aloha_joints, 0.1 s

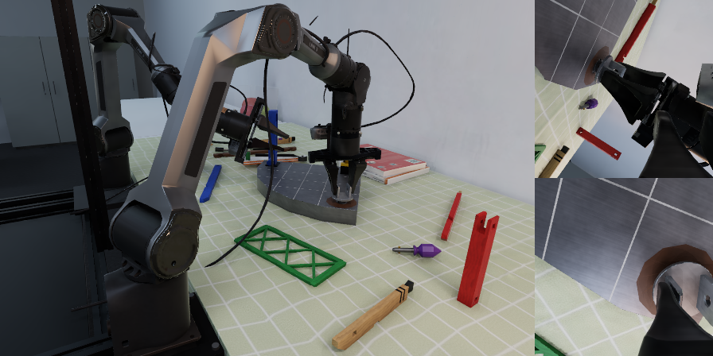R joints 21 118 -96 3 65 -51, 405 -131 66, 6 3 -100, 93 -37 4, 29. L joints -55 96 -44 -34 -34 -92, 316 -25 148, 79 -53 -32, 46 16 87, 23. Camera -46 -676 337, 42 84 -34, 89 -45 0
[-0.963, 1.677, -0.761, -0.592, -0.600, -1.611, 0.23, 0.371, 2.063, -1.671, 0.056, 1.141, -0.897, 0.29]

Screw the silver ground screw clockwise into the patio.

[-0.963, 1.677, -0.761, -0.592, -0.600, -1.611, 0.23, 0.364, 2.055, -1.651, 0.065, 1.123, -0.387, 0.26]
